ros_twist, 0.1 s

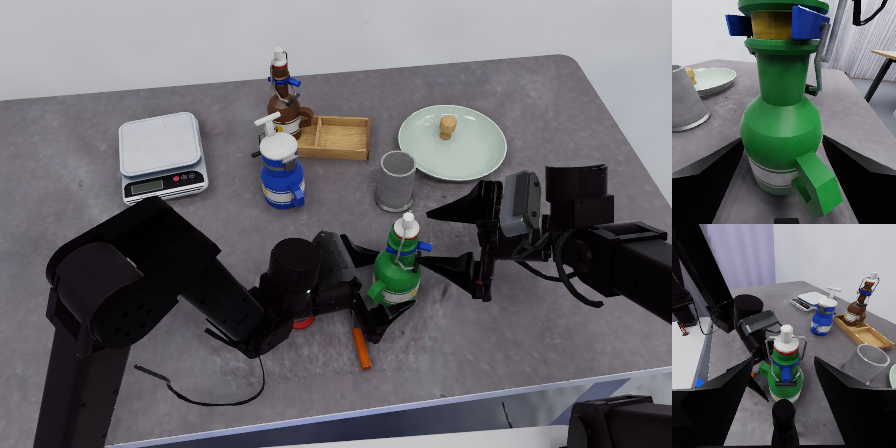R 266 -147 164, 35 87 -34, 93 -37 0, 75. L 278 -111 42, 26 -93 -27, -96 -28 2, 87. Camera -117 14 717, 60 -6 -80, -10 -100 0

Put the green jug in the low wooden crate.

right_twist: {linear: {x: 0.000, y: 0.000, z: 0.000}, angular: {x: 0.00, y: 0.00, z: 0.00}}
right_gripper: {position: 0.076}
left_twist: {linear: {x: 0.000, y: 0.000, z: 0.000}, angular: {x: -0.01, y: -0.02, z: 0.01}}
left_gripper: {position: 0.088}
